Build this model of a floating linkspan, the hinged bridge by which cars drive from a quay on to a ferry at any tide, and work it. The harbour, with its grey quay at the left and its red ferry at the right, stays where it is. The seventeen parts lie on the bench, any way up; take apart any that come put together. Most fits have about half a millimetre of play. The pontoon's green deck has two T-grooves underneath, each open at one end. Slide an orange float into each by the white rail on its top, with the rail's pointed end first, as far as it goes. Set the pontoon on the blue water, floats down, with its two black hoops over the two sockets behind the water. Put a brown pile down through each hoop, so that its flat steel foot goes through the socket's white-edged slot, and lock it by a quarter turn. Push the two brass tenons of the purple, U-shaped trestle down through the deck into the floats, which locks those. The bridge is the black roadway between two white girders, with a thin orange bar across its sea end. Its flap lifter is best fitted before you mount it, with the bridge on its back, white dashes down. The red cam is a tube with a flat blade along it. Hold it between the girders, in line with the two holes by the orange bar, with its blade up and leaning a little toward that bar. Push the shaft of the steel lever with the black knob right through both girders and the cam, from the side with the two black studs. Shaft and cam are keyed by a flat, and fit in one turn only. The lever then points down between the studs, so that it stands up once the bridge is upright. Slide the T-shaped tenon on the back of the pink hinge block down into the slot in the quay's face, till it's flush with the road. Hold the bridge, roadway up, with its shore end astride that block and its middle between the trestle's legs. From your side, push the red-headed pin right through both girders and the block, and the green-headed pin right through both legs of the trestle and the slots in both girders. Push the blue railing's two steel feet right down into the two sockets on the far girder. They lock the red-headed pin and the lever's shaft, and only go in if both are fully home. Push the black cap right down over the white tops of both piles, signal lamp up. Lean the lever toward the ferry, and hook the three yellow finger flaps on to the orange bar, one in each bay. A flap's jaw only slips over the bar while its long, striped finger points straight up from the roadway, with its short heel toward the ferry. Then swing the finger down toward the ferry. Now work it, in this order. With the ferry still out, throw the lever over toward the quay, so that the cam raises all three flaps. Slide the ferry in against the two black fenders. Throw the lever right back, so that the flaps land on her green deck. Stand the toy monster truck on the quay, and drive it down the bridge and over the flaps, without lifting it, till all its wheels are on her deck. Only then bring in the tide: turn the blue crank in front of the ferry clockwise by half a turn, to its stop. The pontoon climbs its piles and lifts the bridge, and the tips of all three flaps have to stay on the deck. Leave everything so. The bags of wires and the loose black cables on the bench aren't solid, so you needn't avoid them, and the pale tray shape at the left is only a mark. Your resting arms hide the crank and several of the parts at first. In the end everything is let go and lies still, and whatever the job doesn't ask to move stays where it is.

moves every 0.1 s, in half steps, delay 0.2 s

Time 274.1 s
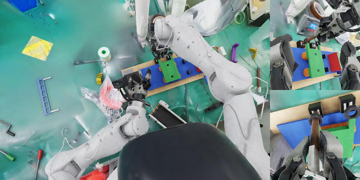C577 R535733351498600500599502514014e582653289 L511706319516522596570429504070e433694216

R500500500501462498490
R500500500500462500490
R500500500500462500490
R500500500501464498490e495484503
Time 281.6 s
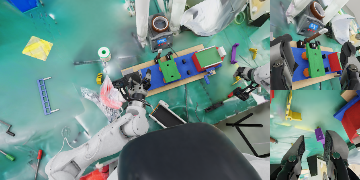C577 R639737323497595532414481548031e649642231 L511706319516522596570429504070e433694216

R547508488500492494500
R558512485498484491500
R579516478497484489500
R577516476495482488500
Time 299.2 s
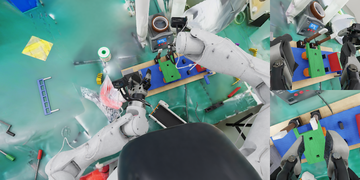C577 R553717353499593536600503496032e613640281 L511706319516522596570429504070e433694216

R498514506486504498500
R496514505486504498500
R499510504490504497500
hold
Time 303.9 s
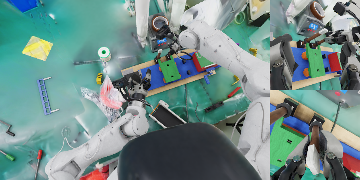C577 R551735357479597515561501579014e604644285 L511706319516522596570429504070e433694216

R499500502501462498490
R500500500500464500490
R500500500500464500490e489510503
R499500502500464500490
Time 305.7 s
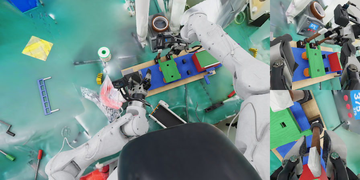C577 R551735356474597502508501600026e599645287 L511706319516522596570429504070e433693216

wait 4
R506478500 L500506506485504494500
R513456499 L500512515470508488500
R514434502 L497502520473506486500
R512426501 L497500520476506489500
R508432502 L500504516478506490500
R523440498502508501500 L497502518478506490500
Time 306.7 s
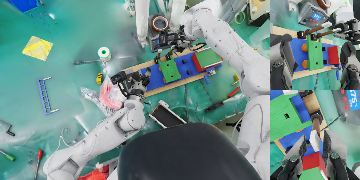C577 R554724356475597501509501600026e603641286 L512710321524540588564425516070e432692219

R539444492500516500500 L497506518476506489500
R544452491500518500500 L495502517480504490500
R546464492499524502500 L497504518476506489500
R553472488499532502500 L501508519468508487500
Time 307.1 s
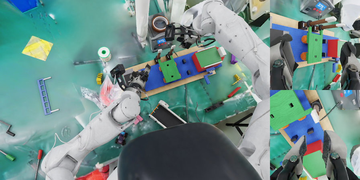C577 R561713355475597504518501598026e611635283 L512711323532551580559424526070e431689223

R564476486500538500500 L497506526466508487500
R562478486500538500500 L497506526467508485500e493462548
R564482484500532500506 L495506526471506486500e491458547
R569486484502530501506 L494506523474506491500
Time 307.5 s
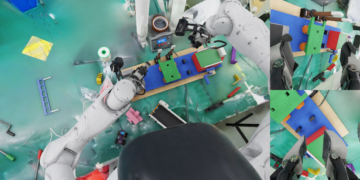C577 R573708353477597510543501590026e621633276 L513714326544565562553426541070e431685230

R556490486502524501500e541510465 L496508515479506492500
R551494487500526500500e534512468 L497502510490502497500
R551498489499532502500 L499500504
R559502487499536502500 Le487482511
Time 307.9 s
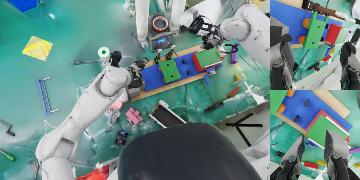C577 R585706350480597515560500580032e629633269 L512715329549571551550429549070e430678236

R560504485500538500500 Le482478512
R562510484500534500505 L495502503
R565516483500530500505
R558516487500524500500
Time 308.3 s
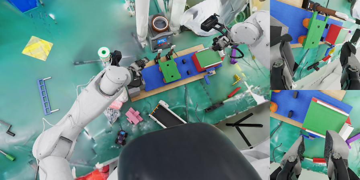C577 R597707348484597519579500561033e635635262 L513715329549571551551429549070e429676238

R555518488500526500500 Le485476510
R559522487500534500500 Le482472512
R564530484500538500500 L493500502
R560534485500538500500
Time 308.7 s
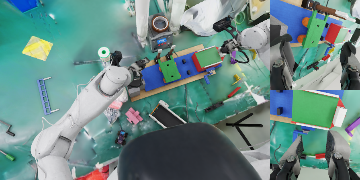C577 R610711345489597523590500543036e639637256 L513715329549571550551429549070e428675239

R558538485500532500500
R559540483500526500500 Le487476511
R558540485498524501500 Le484472512
R560544485498528501500
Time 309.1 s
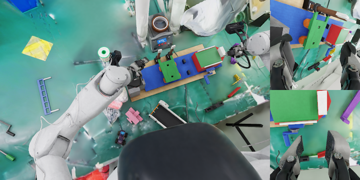C577 R622717343495597525598500521036e642638252 L513715329550571550550429550070e427673239

R559546487500532500500
R549538487501524498500
R547540488498526499500 Le489476509
R546542490500528500500 Le489472511
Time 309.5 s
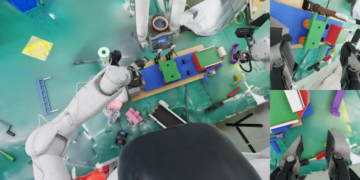C577 R633725340499597526600500502036e643640250 L513715329549571550551430549070e425670241

R540538490499522498500 L497500503
R529532491498516499500
R526528495500514500500
R526526495500510500500 Le492478508
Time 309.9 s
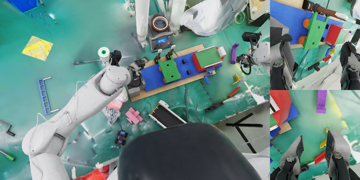C577 R640732338503597525599501485036e643641249 L513715329549571551551429549070e424667242

R520522495498508499500 Le491476510
R516516496500506500500 L495500503
R511512499501506498500
R511512497
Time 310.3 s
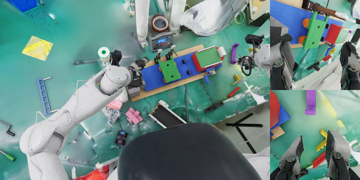C577 R644736338505597525598501479036e643641250 L513715329549571550551429549070e424665243

R511512499500504500500
R511510499500504500500 Le492478508
R511510499500504500500 Le492478508
R506508500
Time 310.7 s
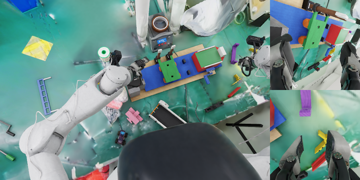C577 R646738337506597525597500476036e642642250 L513715329550571550550429550070e423665243

R504506501
hold
hold
hold
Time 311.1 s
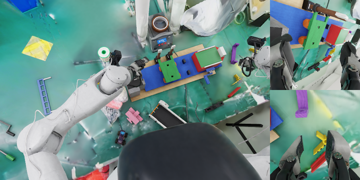C577 R647739337506597524597500475036e642642251 L513715329549571550551429549070e423663244

hold
hold
hold
R488514520
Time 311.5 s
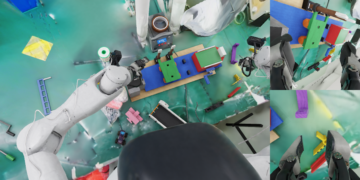C577 R647739337506597524597500475036e642642252 L513715329549571550551429549070e423662244

R475526537500498500500
R475538539
R488544530501496498500
R500548516
R504548509
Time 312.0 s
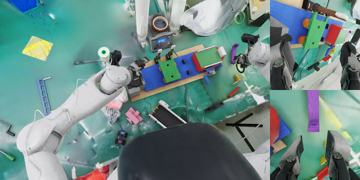C577 R643746344505597526597501476036e637645259 L513715329549571550551429549070e423662244

R505538505
R505526504
R503512503
R502504501
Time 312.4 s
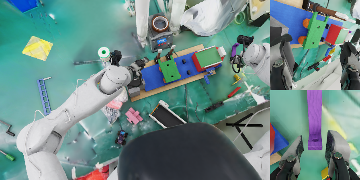C577 R643753346506597525597500477036e633648264 L513715329549571550551429550070e423662244

R500500500500500500464
R500500500500500500464
R500500500500500500477
R500500500500500500480
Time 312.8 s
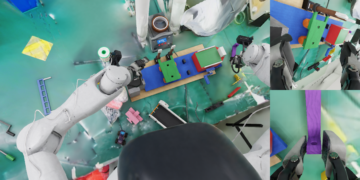C577 R644754346506597525597500477021e632648265 L513715329549571550551429550070e423662244

R500500500500500500480
R500500500500500500480
R500484500
R500470500
R499460502
R499460504
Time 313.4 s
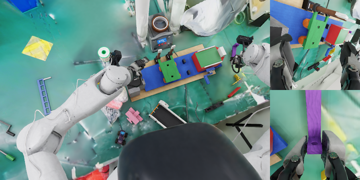C577 R644752346506597525597500477022e633648264 L513715329549571550551429550070e423662244

R499474504
R499488502
hold
hold
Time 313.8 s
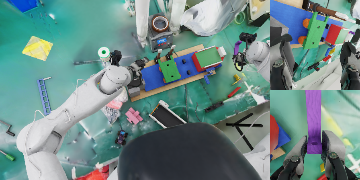C577 R644747346506597525597500477022e635645262 L513715329549571550551429550070e423662244

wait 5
R499454502
R499408502
R479390502505498504490
R457398499509494506490
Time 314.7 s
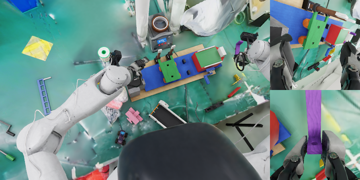C577 R644738345507597524597499477022e637643259 L513715329549571550551429550070e423662244

R436438491509488506490
R429468487509486505490
R425488479507486504490
R456492488505492504490
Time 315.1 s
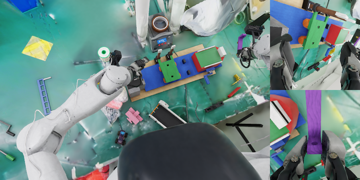C577 R634725343502596529599503483022e642639251 L513715329549571550551429550070e423662244

R455496490503492503490
R444498487506490502490
R426500482506486502490
R454500487504490501490
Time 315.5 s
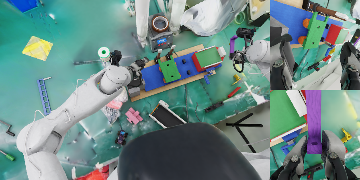C577 R623724341499595532599505490022e644640248 L513715329549571550551429550070e423662244

R454500485502490501490
R443502482502490499490
R425502477502486501490
R452504485500490500490
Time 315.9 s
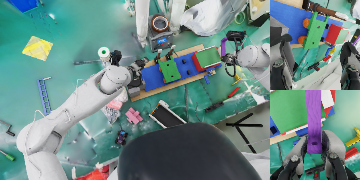C577 R612723338496594535600505496022e644640247 L513715329549571550551429550070e423662244

R454504485501492498490
R441504482501490498490
R421504476498486499490
R452504485498492499490
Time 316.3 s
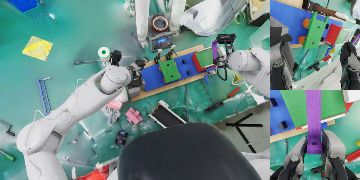C577 R601723334494593535600505503022e644640248 L513715329549571550551429550070e423662244

R452504485499492498490e492512512
R441504482499490498490e488514520
R420504474496486499490
R453504483496492499490
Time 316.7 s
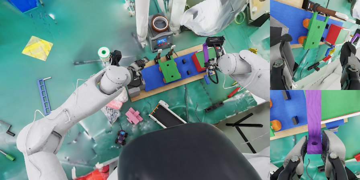C577 R592723332494594534600503508022e642640251 L513715329549571550551429550070e423662244

R452502487497490497490
R441502482495488496490
R421502476495486496490
R452502487497492497490
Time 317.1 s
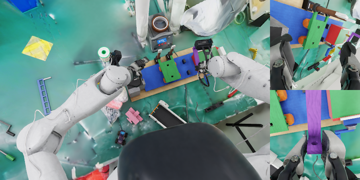C577 R579724328493595531599502516022e639641256 L513715329549571550551429550070e423662244

R450502484496490499490
R441502482493490496490
R425502477491488495490
R452502487494492498490e474512528
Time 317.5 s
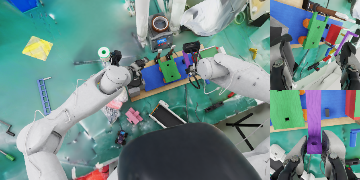C577 R568724325494596527598500522022e634642263 L513715329549571550551429550070e423662244

R461512489494494498490e475516524
R458522486493494496490
R450522484491492495490
R473514493494496498490
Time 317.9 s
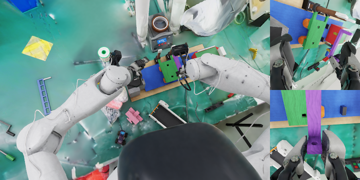C577 R559725322494597523596499526022e629643269 L513715329549571550551429550070e423662244

R495522496
R502528499
R501530498
R499520498
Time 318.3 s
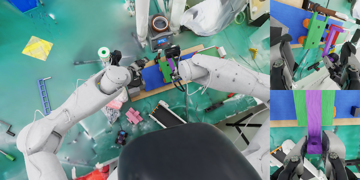C577 R555729321495598521596499529022e625645273 L513715329549571550551429550070e423662244

R499518496
R501518498
R501520498
R501520498
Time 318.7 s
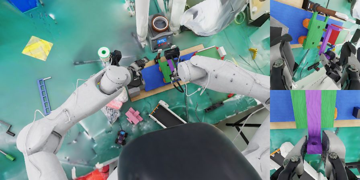C577 R555731321495598521596499529022e624646273 L513715329549571550551429550070e423662244

R499520498
R499516498
R499510498
R501506498
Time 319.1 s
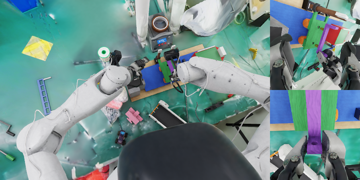C577 R555735321495598521596499529022e624647273 L513715329549571550551429550070e423662244

R501504498
R501504498
hold
hold
hold
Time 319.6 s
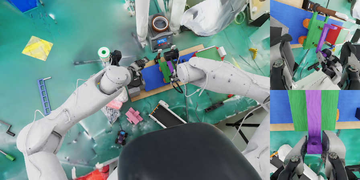C577 R555735321495598520596499529022e624648273 L513715329549571550551429550070e423662244

hold
R498506499506500502490
R498512499510498501490
R501512496508498500490
R501504496
hold
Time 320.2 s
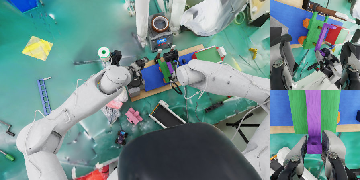C577 R554737321494597525595498530022e624649273 L513715329549571550551429550070e423662244

R502502501
R502506501
R502510501
R502512501
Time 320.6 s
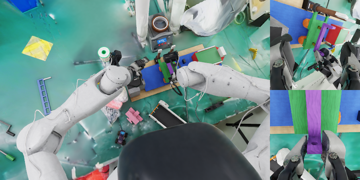C577 R554738320494597525595498530022e625649272 L513715329549571550551429550070e423662244

R500508500
hold
hold
hold
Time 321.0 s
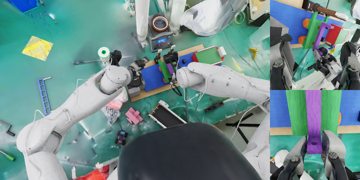C577 R554739320494597525596498530022e624650272 L513715329549571550551429550070e423662244

R500506500
R500512500
R500514500
R500512500
R500512500
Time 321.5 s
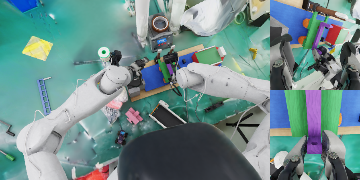C577 R554741321494596526596498529022e624650272 L513715329549571550551429550070e423662244

R500512500
R500508500
hold
R501504498
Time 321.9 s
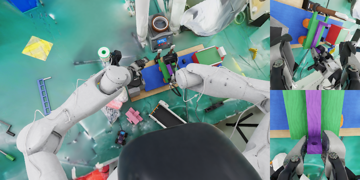C577 R554743321494596526596498529022e624651272 L513715329549571550551429550070e423662244

R501504498
R501504498
R501504498
R501504498
R501504498
R501504498
R501504498
R501504498
R501504498
R501504498
R502502499
R504500499
R504500499
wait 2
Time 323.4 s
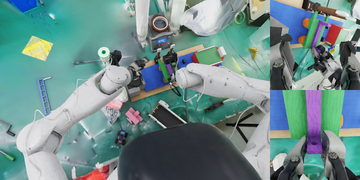C577 R554742321494596526595498530022e624651272 L513715329549571550551429550070e423662244

hold
hold
R502500499500500500514
R500500500500498500513
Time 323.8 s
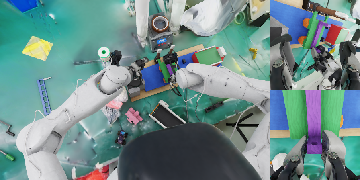C577 R554743321494596526595498530022e624651272 L513715329549571550551429550070e423662244

R500500500500498500510
hold
hold
hold
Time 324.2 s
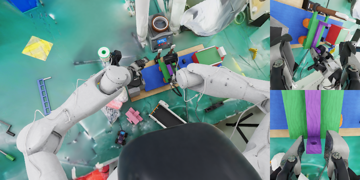C577 R555743321494597525595498530033e624651272 L513715329549571550551429550070e423662244

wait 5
R502478494
R503456488
R504428486
R504410485
R515428483515500504500
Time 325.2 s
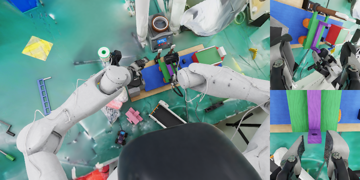C577 R555735318494597524595498531033e627648270 L513715329549571550551429550070e423662244

R530454481527500507500
R539490469531500508500
R538508469533502509500
R540520461531502508500
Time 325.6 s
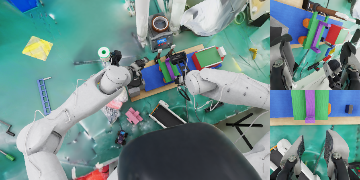C577 R560724316489590541595497531033e636645260 L513715329549571550551429550070e423662244

R540522461533500509500
R550528454527500507500
R558532446523500506500
R554528455517500505500
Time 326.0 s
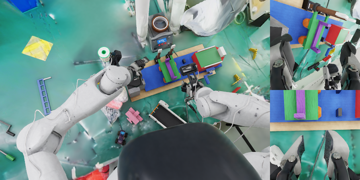C577 R567726311483576563595496530033e644644245 L513715329549571550551429550070e423662244

R554528455517500505506
R556524455525500507506
R553528458517500505500
R555532457510500503500
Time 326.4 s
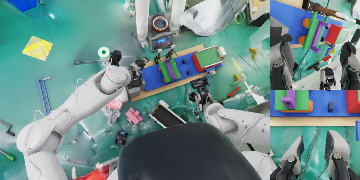C577 R577729304478562576595496530037e648641234 L513715329549571550551429550070e423662244

R559526460512500503500
R567532452510500501500
R567530452508498502500
R567530454508498502500e499488502
